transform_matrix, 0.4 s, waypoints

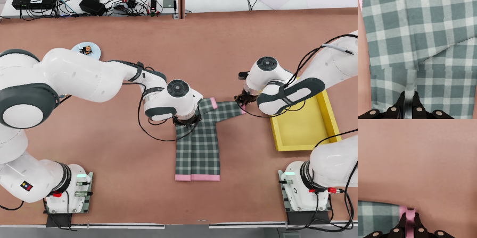R 370 -315 17, 2 -1 -100, 10 -100 1, 11. L 239 -26 73, -1 -13 -99, 8 -99 13, 12. Camera -97 5 1028, 36 1 -93, -1 -100 -2
right matrix: 0.995 0.097 0.015 0.370 0.097 -0.995 -0.009 -0.315 0.014 0.010 -1.000 0.017; gripper: 0.011
left matrix: 0.996 0.085 -0.007 0.239 0.083 -0.989 -0.126 -0.026 -0.018 0.125 -0.992 0.073; gripper: 0.012

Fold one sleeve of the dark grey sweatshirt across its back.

right matrix: 0.995 0.096 -0.006 0.361 0.096 -0.995 -0.003 -0.296 -0.006 0.003 -1.000 0.096; gripper: 0.000
left matrix: 0.998 0.067 0.010 0.233 0.063 -0.847 -0.527 0.073 -0.027 0.527 -0.850 0.082; gripper: 0.000
